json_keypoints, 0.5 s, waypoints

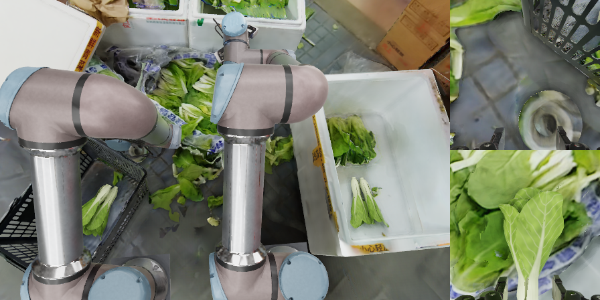R 777 -174 188, 18 -20 -96, 91 40 9, 50. L 504 242 78, -15 4 -99, -5 100 5, 57. Camera 72 3 1272, 31 -7 -95, -8 -100 5
{"right": {"points": [755.7, -149.2, 303.6, 745.2, -187.5, 185.1, 809.1, -159.9, 191.1]}, "left": {"points": [522.7, 237.6, 196.9, 502.5, 280.8, 80.2, 506.0, 204.0, 76.6]}}

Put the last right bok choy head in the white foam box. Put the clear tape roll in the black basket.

{"right": {"points": [763.7, -156.3, 253.1, 752.9, -194.2, 134.4, 817.6, -168.3, 140.9]}, "left": {"points": [509.6, 240.0, 136.8, 488.9, 282.9, 20.3, 492.5, 206.7, 16.6]}}
